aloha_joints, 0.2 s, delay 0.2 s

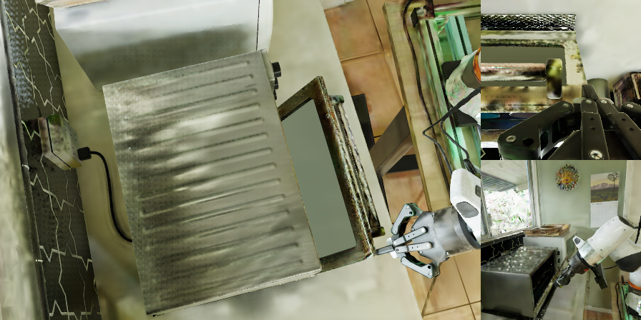R joints 0 -33 51 -148 -19 159 63, 380 384 221, 69 9 -72, -11 99 2, 0. Camera 636 445 1153, -3 -26 -96, -99 12 0
[-0.009, -0.579, 0.897, -2.578, -0.325, 2.780, 1.100, 0.00]

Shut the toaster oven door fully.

[-0.095, -0.447, 0.884, -2.458, -0.369, 2.745, 1.010, 0.00]
